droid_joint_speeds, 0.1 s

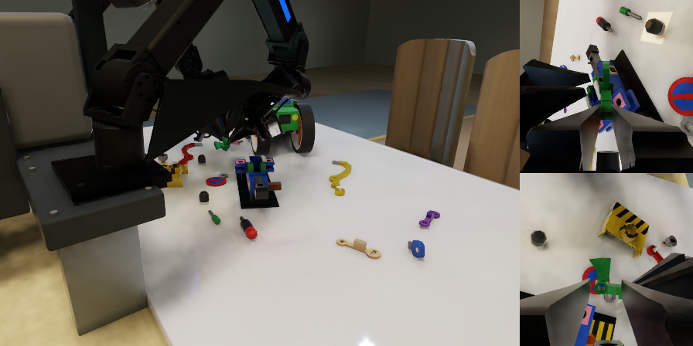R joints 20 141 96 -62 -38 20, 314 -22 137, -45 52 -73, 23 86 46, 28. L joints -13 131 61 -2 59 -33, 325 20 119, -7 -86 -51, -23 51 -83, 11. Camera -146 -737 383, 56 74 -37, 79 -61 0

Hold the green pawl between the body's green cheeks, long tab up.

[0.04, 0.01, -0.06, 0.13, -0.02, 0.05, 0.66, 0.00, 0.00, 0.00, 0.00, 0.00, 0.00, 1.00]
